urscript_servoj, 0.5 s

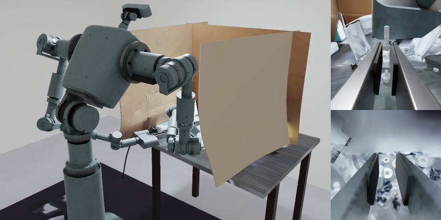R joints -41 98 56 -84 -34 60 46, 579 -72 28, 74 -5 -67, -7 -100 0, 22. L joints -105 -94 144 -88 -49 -37 67, 412 12 71, 93 -37 0, -37 -93 0, 9. Camera -983 -1142 878, 72 60 -34, 64 -77 0
servoj([-0.7109, 1.7083, 0.9712, -1.4720, -0.5876, 1.0429, 0.8017]) # right
rq_move(190) # right
servoj([-1.8402, -1.6343, 2.5089, -1.5331, -0.8516, -0.6382, 1.1641]) # left
rq_move(229) # left

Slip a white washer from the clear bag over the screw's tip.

servoj([-0.6974, 1.6942, 0.9474, -1.4557, -0.5812, 1.0443, 0.8340]) # right
rq_move(192) # right
rq_move(246) # left
